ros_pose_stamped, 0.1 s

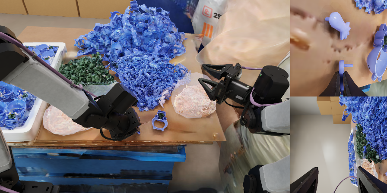R 323 -198 207, 67 75 -1, -2 0 -100, 48. L 237 4 20, 40 -46 -79, 26 -77 58, 4. Camera -184 -30 588, 72 1 -70, 5 -100 3
right_pose: {position: {x: 0.3234, y: -0.1978, z: 0.2068}, orientation: {x: -0.662, y: 0.260, z: -0.244, w: 0.659}}
right_gripper: {position: 0.0483}
left_pose: {position: {x: 0.2370, y: 0.0041, z: 0.0202}, orientation: {x: 0.927, y: 0.189, z: 0.159, w: 0.282}}
left_gripper: {position: 0.0035}

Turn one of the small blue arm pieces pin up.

right_pose: {position: {x: 0.3234, y: -0.1978, z: 0.2068}, orientation: {x: -0.662, y: 0.259, z: -0.244, w: 0.660}}
left_pose: {position: {x: 0.2436, y: -0.0069, z: 0.0214}, orientation: {x: 0.909, y: 0.213, z: 0.161, w: 0.320}}
left_gripper: {position: 0.0003}
